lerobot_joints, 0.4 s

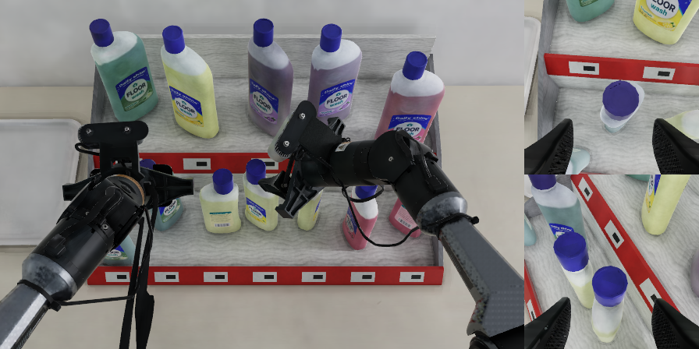R joints 20 107 -86 46 45 -67, 427 -32 214, 35 63 -69, 88 -48 0, 57. L joints -28 92 -73 24 46 -42, 398 167 230, 60 5 -80, 5 -100 -2, 56. Camera 5 -6 967, 48 0 -88, -1 -100 0
{"right_j1.pos": 19.5, "right_j2.pos": 107.1, "right_j3.pos": -85.7, "right_j4.pos": 45.7, "right_j5.pos": 44.7, "right_j6.pos": -67.3, "right_grip.pos": 57, "left_j1.pos": -27.6, "left_j2.pos": 91.7, "left_j3.pos": -72.9, "left_j4.pos": 24.3, "left_j5.pos": 45.9, "left_j6.pos": -42.2, "left_grip.pos": 57}

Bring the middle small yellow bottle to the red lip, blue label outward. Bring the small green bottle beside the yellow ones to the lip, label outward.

{"right_j1.pos": 19.6, "right_j2.pos": 109.8, "right_j3.pos": -89.7, "right_j4.pos": 44.0, "right_j5.pos": 48.1, "right_j6.pos": -67.2, "right_grip.pos": 57, "left_j1.pos": -27.8, "left_j2.pos": 94.2, "left_j3.pos": -76.6, "left_j4.pos": 21.7, "left_j5.pos": 48.4, "left_j6.pos": -40.4, "left_grip.pos": 56}
